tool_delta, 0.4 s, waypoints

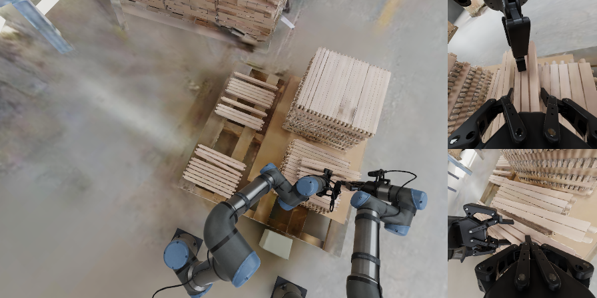R 601 1131 166, -52 78 34, 85 48 21, 0. L 536 1141 175, 66 73 17, -24 42 -87, 64. Camera 1439, 0 96 29, 100 0 0

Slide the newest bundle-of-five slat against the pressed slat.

R499499502500499501500 L501495500500500500501
